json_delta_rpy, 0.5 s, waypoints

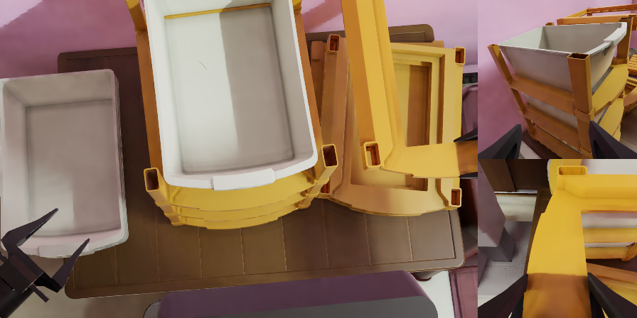R 339 -314 449, -1 83 -55, 100 1 0, 49. L 284 263 461, 67 -73 -14, -74 -65 -18, 59. Camera 163 32 1482, 19 -2 -98, -9 -100 0

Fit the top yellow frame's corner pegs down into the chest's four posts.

{"right": {"position": {"x": -3.2, "y": 55.7, "z": 77.9}, "rotation": {"roll": 0.0, "pitch": -0.2, "yaw": 0.9}, "grip": 0.06}, "left": {"position": {"x": 0.0, "y": 0.0, "z": -0.1}, "grip": 0.66}}
